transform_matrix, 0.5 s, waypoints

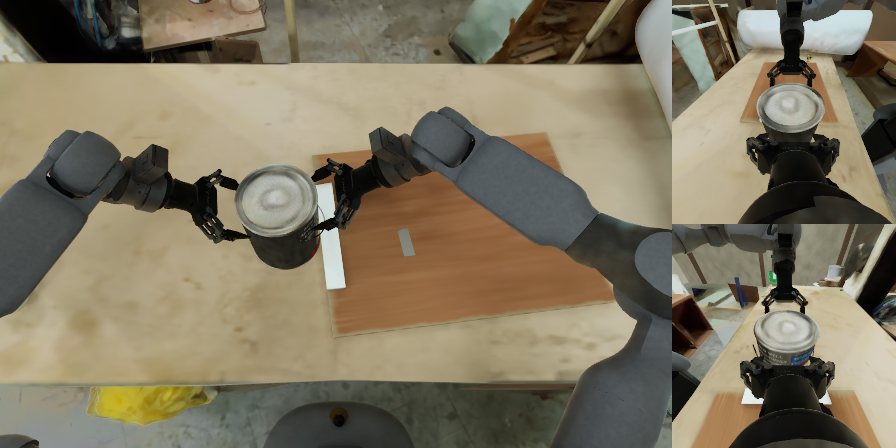R 525 70 191, -9 78 -62, 99 11 0, 102. L 510 187 189, 10 -69 -72, -99 -14 0, 102. Camera 157 22 912, 42 -1 -91, -1 -100 1
right matrix: -0.071 0.994 -0.085 0.525 0.619 0.111 0.777 0.070 0.782 0.002 -0.623 0.191; gripper: 0.102
left matrix: 0.103 -0.990 0.102 0.510 -0.711 -0.144 -0.688 0.187 0.696 -0.002 -0.718 0.189; gripper: 0.102

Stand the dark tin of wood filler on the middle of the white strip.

right matrix: -0.103 0.988 -0.117 0.523 0.564 0.155 0.811 0.039 0.819 0.017 -0.574 0.219
left matrix: 0.041 -0.996 0.082 0.515 -0.670 -0.088 -0.737 0.101 0.741 -0.025 -0.671 0.220
